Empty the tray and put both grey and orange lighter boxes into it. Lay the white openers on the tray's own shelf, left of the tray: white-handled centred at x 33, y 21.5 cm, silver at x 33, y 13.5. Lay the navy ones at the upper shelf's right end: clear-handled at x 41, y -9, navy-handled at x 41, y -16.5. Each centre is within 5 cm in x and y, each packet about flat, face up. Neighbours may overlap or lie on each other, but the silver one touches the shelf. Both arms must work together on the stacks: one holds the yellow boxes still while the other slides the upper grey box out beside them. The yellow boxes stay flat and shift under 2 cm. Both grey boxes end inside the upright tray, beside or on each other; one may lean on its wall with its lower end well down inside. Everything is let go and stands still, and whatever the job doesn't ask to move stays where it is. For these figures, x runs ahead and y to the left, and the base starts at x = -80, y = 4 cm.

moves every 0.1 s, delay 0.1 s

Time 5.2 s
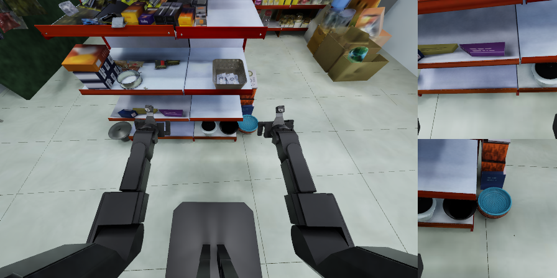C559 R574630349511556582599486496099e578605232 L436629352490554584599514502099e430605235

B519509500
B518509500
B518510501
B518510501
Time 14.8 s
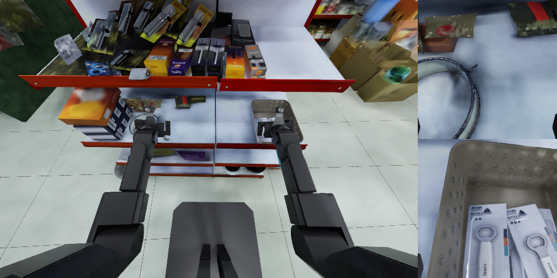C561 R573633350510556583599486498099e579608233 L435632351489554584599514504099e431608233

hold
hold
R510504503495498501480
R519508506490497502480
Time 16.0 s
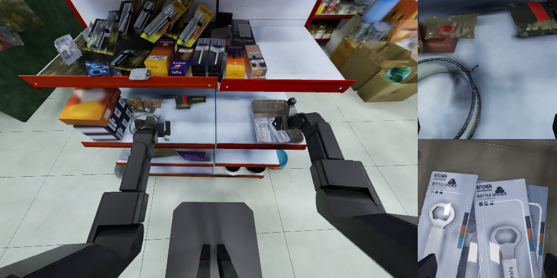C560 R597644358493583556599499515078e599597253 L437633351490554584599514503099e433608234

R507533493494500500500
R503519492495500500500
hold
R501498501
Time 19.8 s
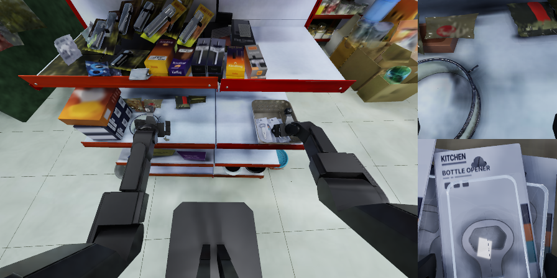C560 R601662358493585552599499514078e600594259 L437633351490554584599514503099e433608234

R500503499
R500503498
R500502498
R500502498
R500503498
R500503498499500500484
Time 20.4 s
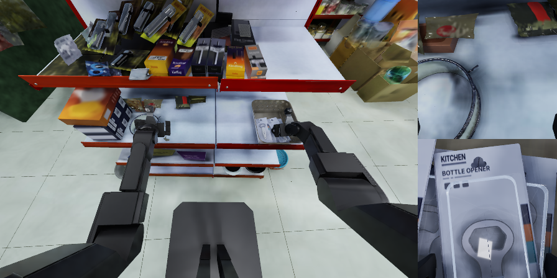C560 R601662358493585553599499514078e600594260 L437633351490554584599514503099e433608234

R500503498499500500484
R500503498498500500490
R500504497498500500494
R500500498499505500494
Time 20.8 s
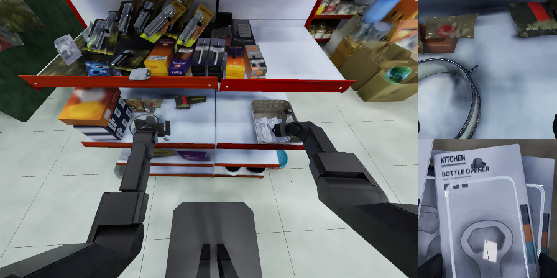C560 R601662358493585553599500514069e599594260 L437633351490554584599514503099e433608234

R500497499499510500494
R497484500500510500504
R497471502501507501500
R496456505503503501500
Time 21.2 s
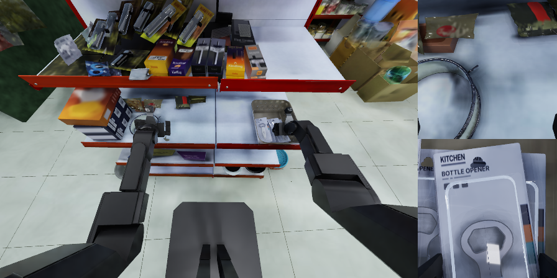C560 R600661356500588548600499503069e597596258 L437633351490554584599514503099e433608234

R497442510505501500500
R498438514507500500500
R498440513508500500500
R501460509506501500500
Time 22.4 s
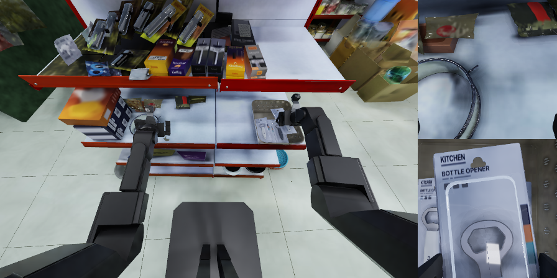C560 R597640357500586550600500501069e596598254 L437633351490554584599514503099e433608234

R502496502
R502497501
R502497501
R502497501
R502498501
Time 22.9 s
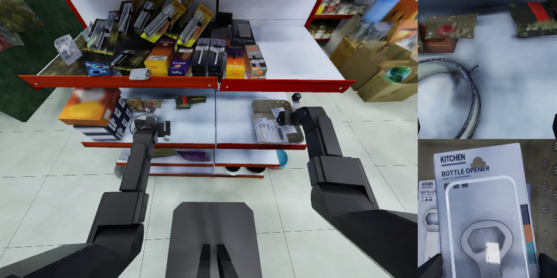C560 R597639357500586551600500501069e596598254 L437633351490554584599514503099e433608234

R501498501
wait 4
R483499501500501500500
R467499503500502500500
R449499504501501500500
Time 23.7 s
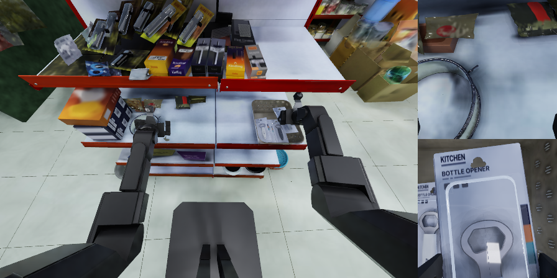C560 R598638358502586551600499497069e595599255 L437633351490554584599514503099e433608234

R437502503500500501500
R439501502500501501500
R444501502500502500500
R444501502
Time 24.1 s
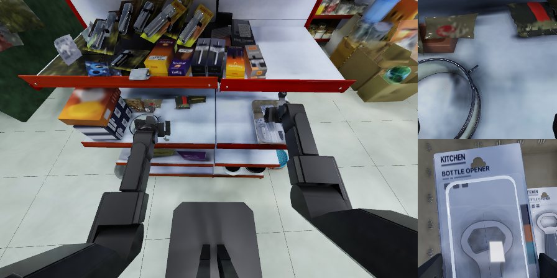C560 R579637360505586552600499492069e582602257 L437633351490554584599514503099e433608234

R442501502499500501500
R444499503500502500500
R444499504500502500500
R448514502
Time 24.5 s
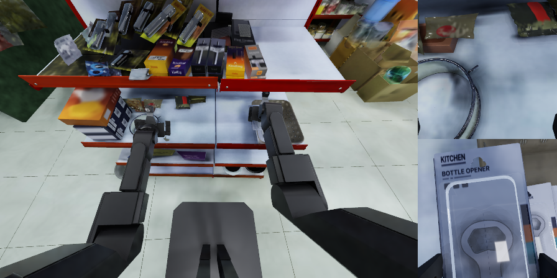C560 R561637361508585551599499487069e570604260 L437633351490554584599514503099e433608234

R455528501499500501500
R473545496497500500500
R484553494496499499500e498497506
R493554493495499499500e504495508
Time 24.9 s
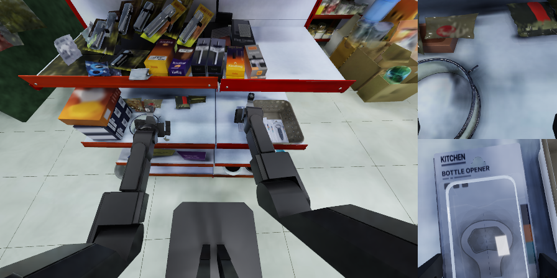C560 R547646364507584554599502485069e560604262 L437633351490554584599514503099e433608234

R497552494496498497500
R500539494496500499500
R499528492495499500500
R497513495
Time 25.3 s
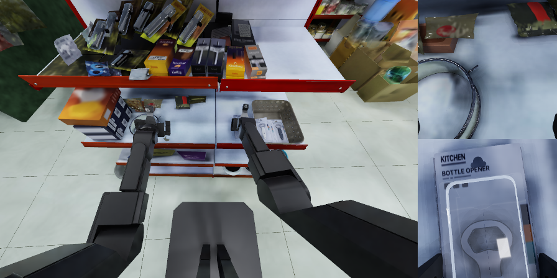C560 R546661363508585552599500486069e561603265 L437633351490554584599514503099e433608234

R497505498
R498503498
R498503498
R498504497
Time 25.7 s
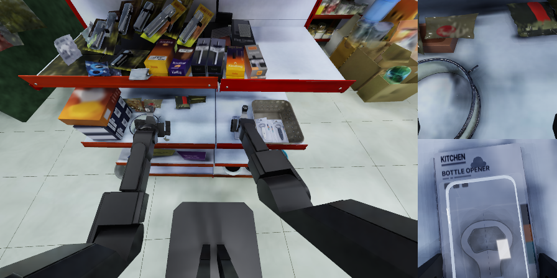C560 R546663363507585552599500486069e561603265 L437633351490554584599514503099e433608234

R498504497
R498503497
R498502498
R498501499
R499501499
hold
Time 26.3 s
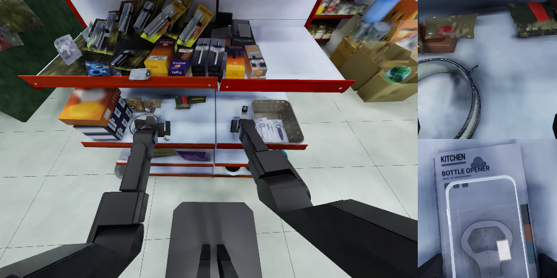C560 R546663362507586551599500486069e561603265 L437633351490554584599514503099e433608234

hold
hold
R499500500500500500514
R500500500500500500511
R500500499500500500507
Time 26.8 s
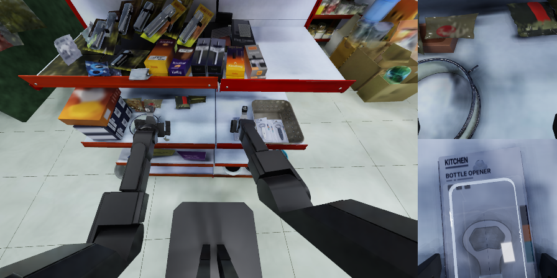C560 R546664362507586551599499486075e561603265 L437633351490554584599514503099e433608234

hold
hold
hold
R500480500
R500461500
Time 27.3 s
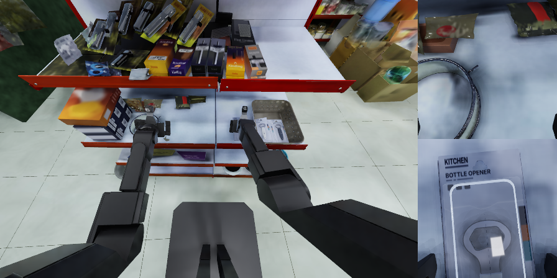C560 R546664362507586551599499486079e561603265 L437633351490554584599514503099e433608234

R503438506504500499500
R506429506505499499500
R531444504505497499500
R553463499503496498500e548497492
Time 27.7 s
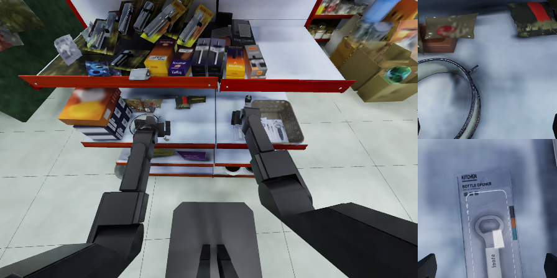C560 R546643362505587549599501488079e564604263 L437633351490554584599514503099e433608234

R571486492500498498500e557495488
R574496491500497497500
R560513491499497499500
R554525493499497499500
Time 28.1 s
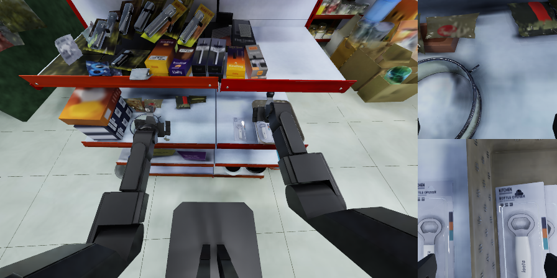C560 R568637360503587549600501493079e581602259 L437633351490554584599514503099e433608234

R534543491497499499500
R517554491496502499500
R501539490495501500500
R495520492496500500500
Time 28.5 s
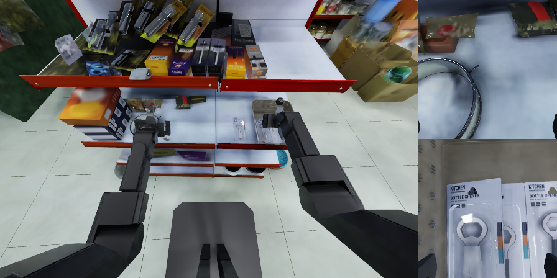C560 R584650359503586550600500494079e589600257 L437633351490554584599514503099e433608234

R495502499
R496500500
R496500500
R496500500
R496500499
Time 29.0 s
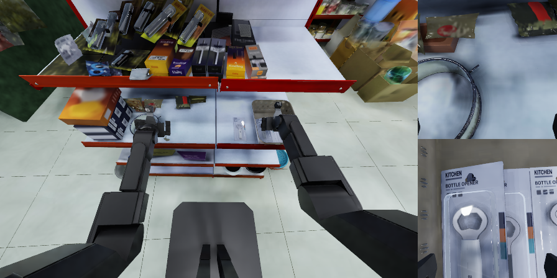C560 R583653358503587549600500494079e589600257 L437633351490554584599514503099e433608234

R497500500
hold
hold
hold
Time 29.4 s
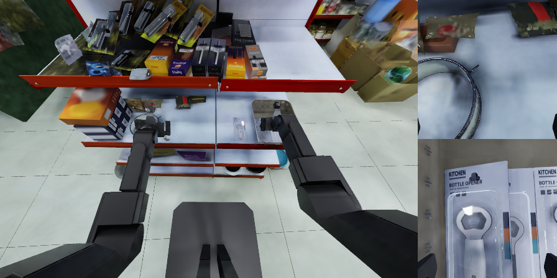C560 R582653358503587549600500495079e588600257 L437633351490554584599514503099e433608234

R499508498499500500510
R499516496500500500510
R499520500499500500506
R500521502
R502515503
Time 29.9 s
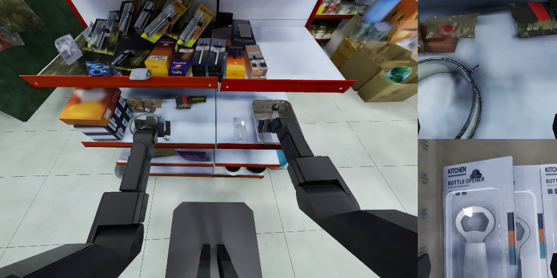C560 R582658358503587550600499495088e588601258 L437633351490554584599514503099e433608234

R503506504
R512501501
R520499500
R529496500
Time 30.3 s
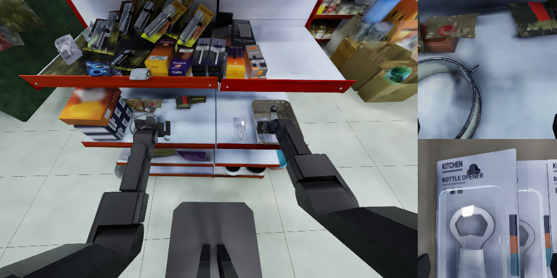C560 R582661359502587549600500496088e587600260 L437633351490554584599514503099e433608234

R537494500
R516486498
R491479494
R484486499
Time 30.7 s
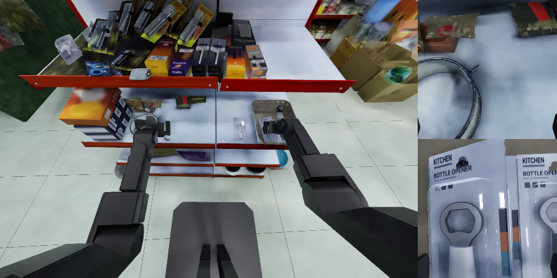C560 R589660357504588547600498495088e592598259 L437633351490554584599514503099e433608234

R488500501503499502500
R501506499
R506505498
R505502499
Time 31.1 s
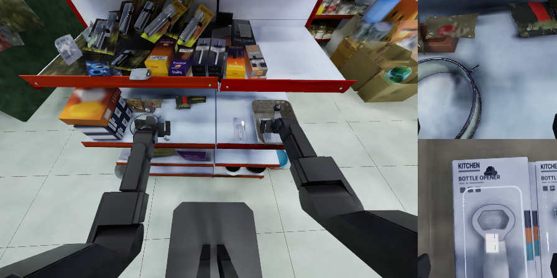C560 R584657357502587549600500496088e589600257 L437633351490554584599514503099e433608234

R504501499
R504500499
R505500500
R504500500
R502500499
hold
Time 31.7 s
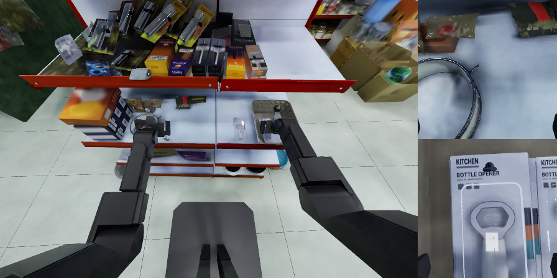C560 R584658357502587549600500496088e589600257 L437633351490554584599514503099e433608234

R501499501
R501498501
hold
R501505499500500500493
R501510498500500500493
R501512496
R499510497
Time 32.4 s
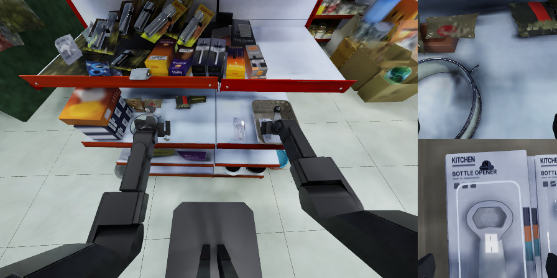C560 R585659357502587549600500495081e589600257 L437633351490554584599514503099e433608234

R499507498
R499506499
R499503499
R498501500
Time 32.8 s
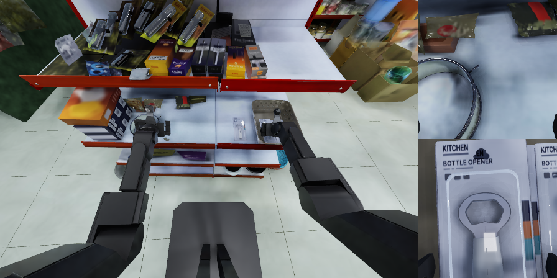C560 R586662356503587549600500495081e589600257 L437633351490554584599514503099e433608234

R498500501
hold
hold
R499499501
hold
R500498501
R499499501
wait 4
R499500500500500500481
R500500500500500500481
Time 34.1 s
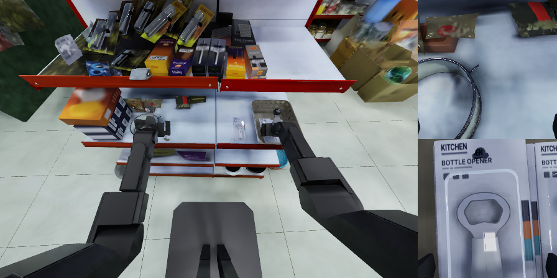C560 R586662356503587549600500495076e589600257 L437633351490554584599514503099e433608234

R499500500500500500491
R499500500
R499487502
R500474504
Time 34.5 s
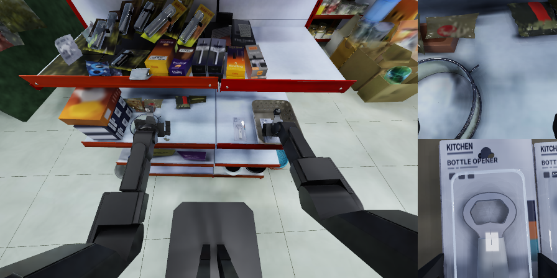C560 R586662356503588548600500495065e589600257 L437633351490554584599514503099e433608234

R502457506
R505446505503499499500
R509445504504500500500
R513450502504501499500
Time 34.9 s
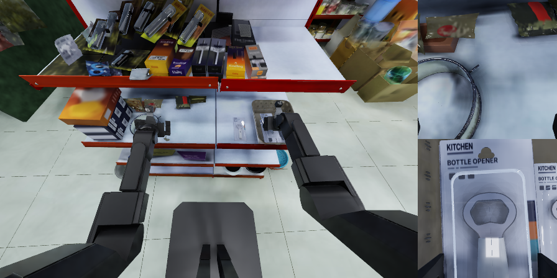C560 R584648357501589546600500496065e590600257 L437633351490554584599514503099e433608234

R510470500503501499500
R505487500
R504498498
R505499497
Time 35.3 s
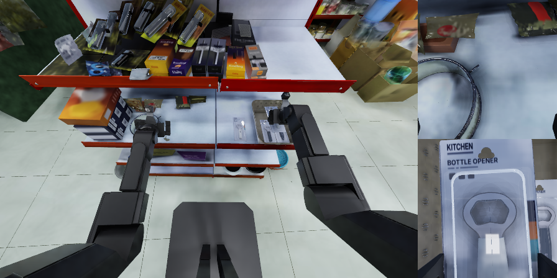C560 R586639358502588548600499496065e592599256 L437633351490554584599514503099e433608234

R505499497
R505499497
R504498498
R503497500
R501498500
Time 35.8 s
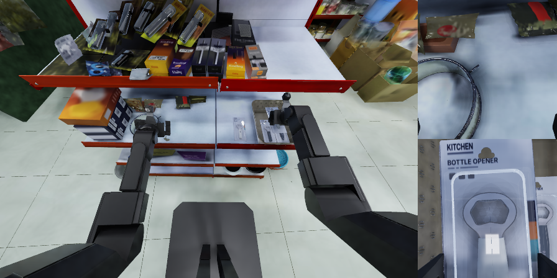C560 R586639357503588548600499495065e593599255 L437633351490554584599514503099e433608234

hold
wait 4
R482499501
R464498503
R444498505
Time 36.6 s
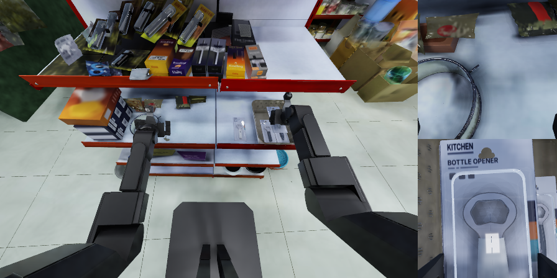C560 R587638357505587548600499492065e591600256 L437633351490554584599514503099e433608234

R429499505500497502500
R432497505
R438494507501499500500
R439492509
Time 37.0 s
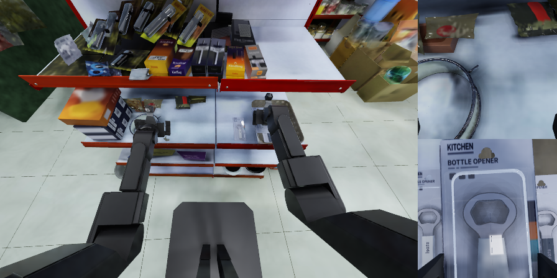C560 R565639357504588547600499492065e579603258 L437633351490554584599514503099e433608234

R435492509
R436496507
R438501505499499500500
R442511504
